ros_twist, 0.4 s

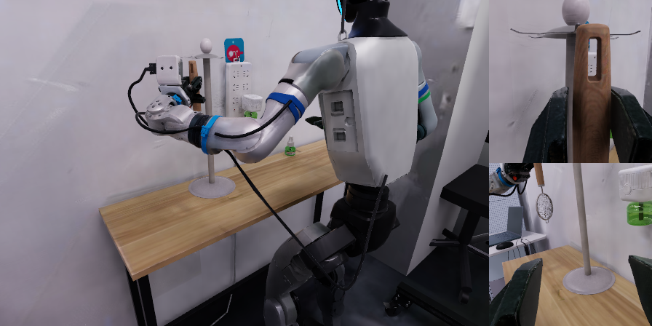R 193 -103 201, 43 88 19, 90 -42 -11, 55. L 277 252 345, 56 -76 34, -81 -59 2, 22. Camera -348 575 432, 73 -55 -40, -60 -80 0

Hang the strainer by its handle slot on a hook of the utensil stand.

right_twist: {linear: {x: 0.000, y: -0.001, z: -0.001}, angular: {x: 0.00, y: 0.00, z: 0.00}}
right_gripper: {position: 0.055}
left_twist: {linear: {x: -0.001, y: -0.002, z: -0.001}, angular: {x: 0.00, y: 0.00, z: 0.00}}
left_gripper: {position: 0.000}
